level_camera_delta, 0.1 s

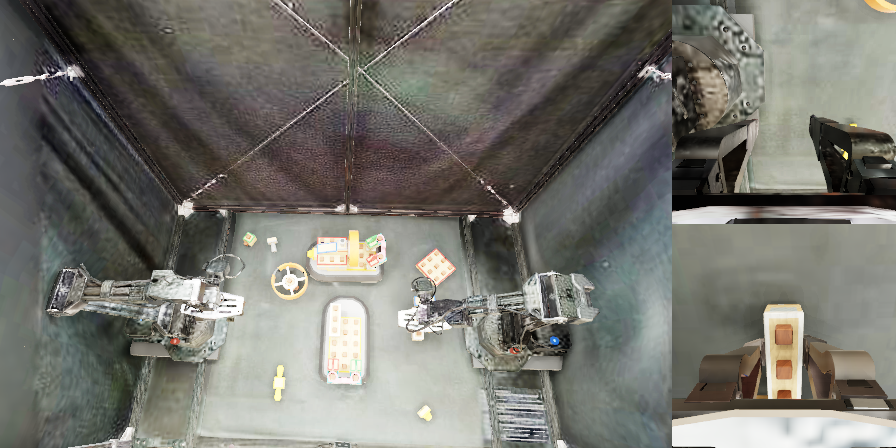R 252 1199 228, 0 100 0, -100 0 5, 31. L -308 1029 226, 0 100 -1, 100 0 -3, 44. Camera 1228, 0 90 44, 100 0 0

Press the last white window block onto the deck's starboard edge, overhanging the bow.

R500500500500500500469 L500500500500500500501
